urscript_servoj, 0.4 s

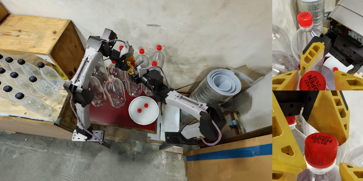R joints 46 82 56 20 4 -4, 337 18 308, 74 66 -10, 67 -74 7, 49. L joints -22 117 138 -84 56 58, 341 21 349, -9 -86 -50, -100 9 2, 43. Camera -145 -4 913, 49 0 -87, 2 -100 1
servoj([0.7977, 1.4377, 0.9822, 0.3563, 0.0732, -0.0658]) # right
rq_move(122) # right
servoj([-0.3898, 2.0500, 2.4037, -1.4736, 0.9844, 1.0199]) # left
rq_move(137) # left

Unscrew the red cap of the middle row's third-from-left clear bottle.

servoj([0.8005, 1.4392, 0.9888, 0.3301, 0.0760, -0.0719]) # right
rq_move(126) # right
servoj([-0.3903, 2.0570, 2.4140, -1.4786, 0.9848, 1.0305]) # left
rq_move(192) # left
